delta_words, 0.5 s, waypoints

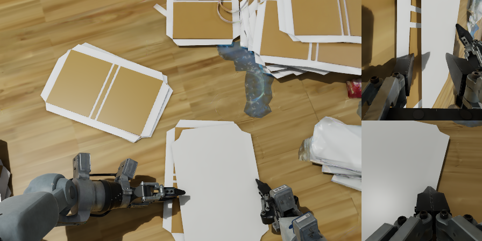R 181 1198 261, -36 57 74, 90 0 44, 0. L -10 1181 227, 86 50 11, 49 -87 7, 39. Camera 1209, 0 95 33, 100 0 0

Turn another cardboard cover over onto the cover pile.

R right 3 down 7 near 5 tipnear 1 tipright 1 L right 5 down 2 tipaway 0 open 1
